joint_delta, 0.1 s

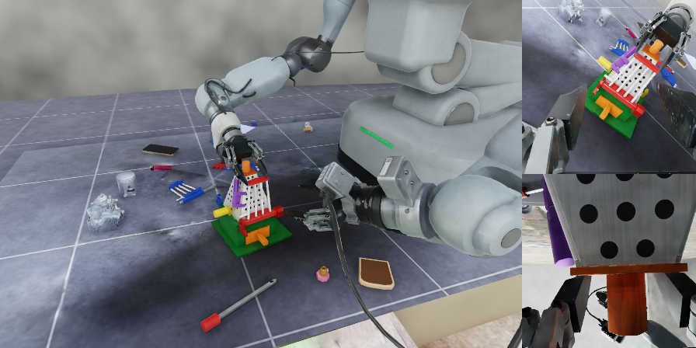R joints -37 86 13 51 164 -16 82, 435 88 194, -17 88 -43, -98 -20 -2, 56. L joints 57 -27 11 -71 -67 -4 56, 417 273 248, 43 -83 -35, -69 -55 47, 61. Camera 642 747 584, -28 -83 -48, -95 31 0

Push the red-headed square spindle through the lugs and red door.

R500500500500500500500459 L481466505508474597384469
